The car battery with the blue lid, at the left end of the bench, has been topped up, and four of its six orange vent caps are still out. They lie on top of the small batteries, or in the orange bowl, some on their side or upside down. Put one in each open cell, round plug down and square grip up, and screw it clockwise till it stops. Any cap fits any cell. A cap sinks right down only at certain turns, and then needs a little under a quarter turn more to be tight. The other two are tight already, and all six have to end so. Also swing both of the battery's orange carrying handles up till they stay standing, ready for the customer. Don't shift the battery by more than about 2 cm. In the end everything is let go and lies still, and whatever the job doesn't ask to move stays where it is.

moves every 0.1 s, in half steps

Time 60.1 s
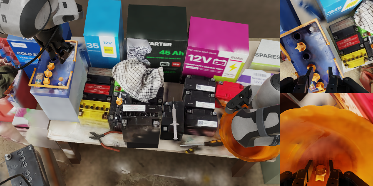C561 R591760355500600500578500563035e593602286 L437699396497600500588503452034e414600282

R499506502 L591492453499482496500
R497502503 L594494450499482496500
L593494448501480496500
L591494447501480496500
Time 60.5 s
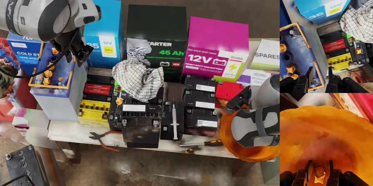C561 R591761355500600500578500563035e593602287 L451698392498600500591502459034e417599281

L589496448501480496500
L589498448499480498500
L580500452499482498500
L580512452499482496500
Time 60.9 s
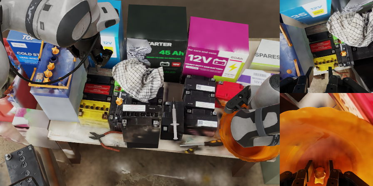C561 R590761355500600500578500563035e593602287 L465697386498600500594502467034e420599280

L580520452499482496500
L560520462499484496500
L557536467501486496500
L557550473503486495500
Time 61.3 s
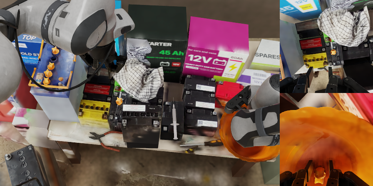C561 R590761355500600500578500563035e593602287 L474699381498600499596502473034e422599280

L552572479503488495500
L549590484503490495500
L533602491503494497500
L522600496503496497500
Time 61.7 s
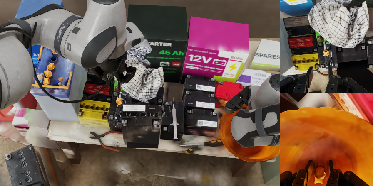C561 R590761355500600500578500563035e593602287 L480711378498600498597501477034e422600283

L513592501505496496500
L507562504505496496500
L505550505505496496500
L505542503505498496500
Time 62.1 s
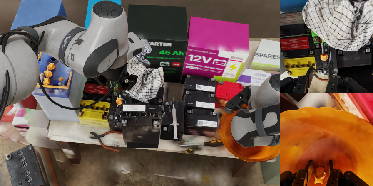C561 R590761355500600500578500563035e593602287 L480720378499600497597500477034e422603288

L505540503506498498500
L504540501506498498500
L504536501506498498500
L504534501505498496500
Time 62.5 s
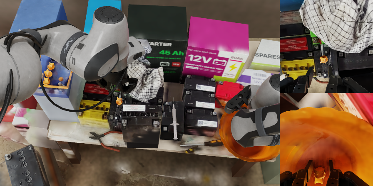C561 R590760355500600500578500563035e593602287 L480724378499600497597501477034e422604291

R501500496 L504530501505498496500
R501500496 L504530501505498496500
R501500496 L504528501506498498500
L504524501506498498500
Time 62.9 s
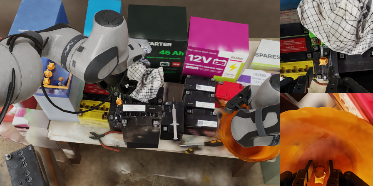C561 R590760355500600500578500563035e593602287 L480728378499600497597500477034e422605292

L504518501508498498500
L504512501507498496500
L504508501505498496500
L502508499506498498500
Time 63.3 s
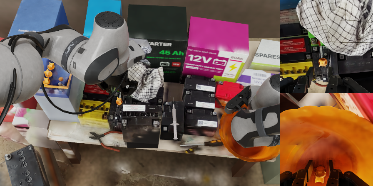C561 R590760355500600500578500563035e593602287 L481728379499600498597500478034e422605293

L502508499506498498500
L501506498
L499502498
hold
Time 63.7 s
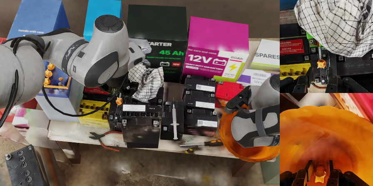C561 R590760355500600500578500563035e593602287 L481730379500600499598500478034e422605293

L496494499
L496494499
L498494499
hold
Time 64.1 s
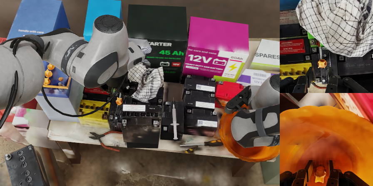C561 R590760355500600500578500563035e593602287 L481729379500600500598500478034e422605292

hold
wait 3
L500514500
L500524500499502498500
L502530501
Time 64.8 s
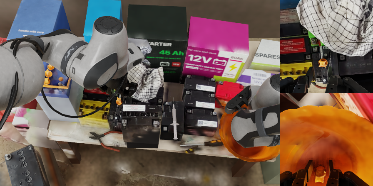C561 R591760355500600500578500563035e593602287 L480730378499600500598501478034e422605292

L505528503
L507528504
L508528506498504499500
L508528506
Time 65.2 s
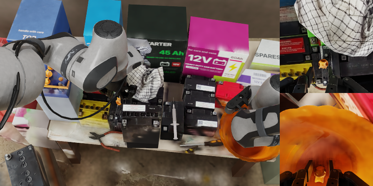C561 R591760355500600500578500563035e593602287 L480733378499600500597501477034e422606293

L509528508
L509530510
L509524510
L511518509
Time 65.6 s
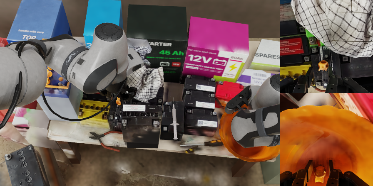C561 R591760355500600500578500563035e593602287 L480736377499600500597501476034e422607294

L511512509
L511510509
L509508510
L509508510
L509508510
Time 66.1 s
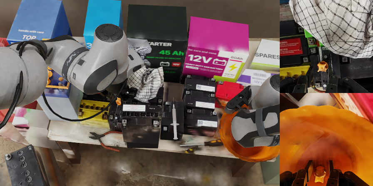C561 R591760355500600500578500563035e593602287 L480736378499600500597501476034e422607295

L509506508
L506504507
L503500503
hold
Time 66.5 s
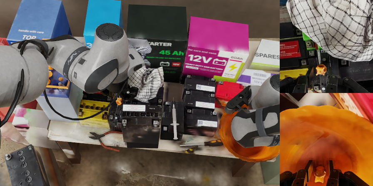C561 R591760355500600500578500563035e593602287 L481737379500600499597500476034e422608296

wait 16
L499500496
L499502496
L499502496
hold
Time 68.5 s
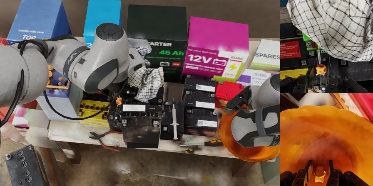C561 R591760355500600500578500563035e593602287 L481737379500600500597500476034e422608296

hold
hold
hold
R500500500500500500464 L500498500500500500466
R500500500500500500464 L500498500500500500466
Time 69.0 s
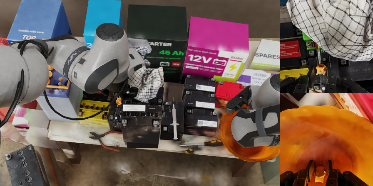C561 R591760355500600500578500563027e593602287 L481737379500600499597500476025e422608296

R500500500500500500468 L500500500500500500470
R500500500500500500478 L500500500500500500479
R500500500500500500486 L500500500500500500484
R500500500500500500486 L500500500500500500484
R500500500500500500486 L500500500500500500484
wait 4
R498454501501510502490 L500454500
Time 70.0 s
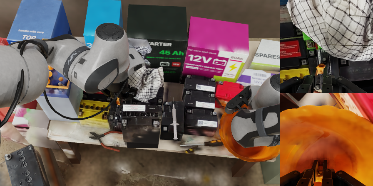C561 R591760355500600500578500562014e593601285 L481737379500600499597500476015e422607295

R498406501500518506490 L500408500
R496368501498524509490 L501364502
R496344501500526508490 L501338502
R487348498501530510490 L495340505501500498490
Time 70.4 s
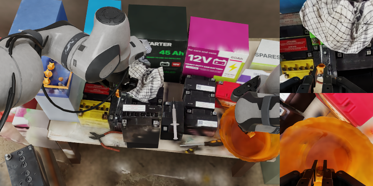C561 R589745356495600498585505552014e591597274 L481719378498600500598502478015e423603287

R477362494499534511490 L491352505
R463388494496540514490 L484378509499492496490
R453410495494546514490 L479400514496486495490
R441430498492550515490 L469430521496476493490
